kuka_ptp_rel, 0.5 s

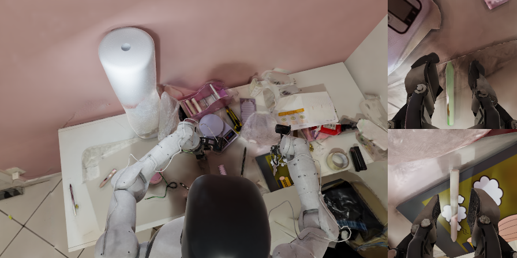R joints -45 -49 55 -73 -42 20 78, 501 -362 42, 21 -3 -98, -10 -99 0, 37. L joints 30 -80 -26 -56 52 -54 -50, 464 2 33, -3 -42 -91, -100 6 1, 36. Camera 66 53 1303, 38 1 -92, 8 -100 2

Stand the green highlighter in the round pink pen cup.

R: PTP_REL {A1 0.29, A2 0.19, A3 -0.65, A4 0.09, A5 0.64, A6 0.18, A7 -0.26}
R: GRIP(36.5)
L: PTP_REL {A1 -0.73, A2 0.31, A3 1.37, A4 -0.01, A5 -0.55, A6 0.40, A7 0.63}
L: GRIP(35.6)
